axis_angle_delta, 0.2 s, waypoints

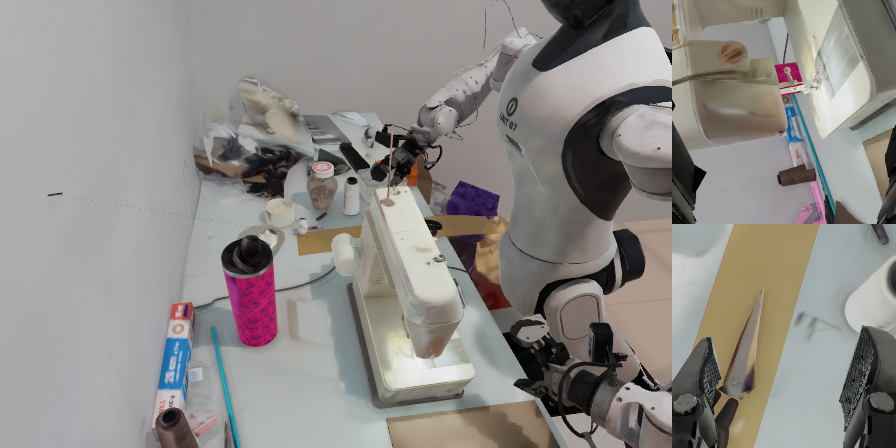R 303 -314 134, 70 31 -64, 35 -93 -7, 75. L 201 330 156, 45 -85 -27, -13 24 -96, 110. Camera 585 813 819, -11 -80 -58, -99 13 0

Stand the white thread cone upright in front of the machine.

right position: 2.0 -1.9 1.6; rotation: 0.02 -0.60 -0.80 9.3; gripper: 7.7
left position: 0.0 0.0 0.0; rotation: 0.07 -0.83 0.55 0.1; gripper: 11.0
